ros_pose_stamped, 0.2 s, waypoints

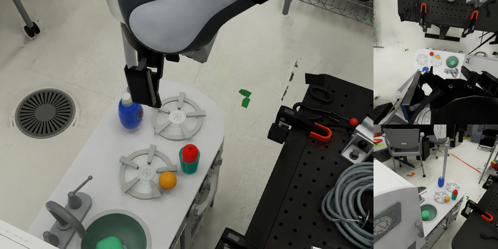R 530 30 442, -11 -3 -99, -18 98 -1, 88. Camera 284 424 1072, 24 -46 -85, -88 -47 0
pose: {position: {x: 0.5300, y: 0.0298, z: 0.4416}, orientation: {x: 0.089, y: -0.994, z: 0.012, w: 0.056}}
gripper: {position: 0.0876}

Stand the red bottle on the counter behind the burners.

pose: {position: {x: 0.5668, y: -0.0187, z: 0.3416}, orientation: {x: 0.125, y: -0.991, z: 0.014, w: 0.045}}
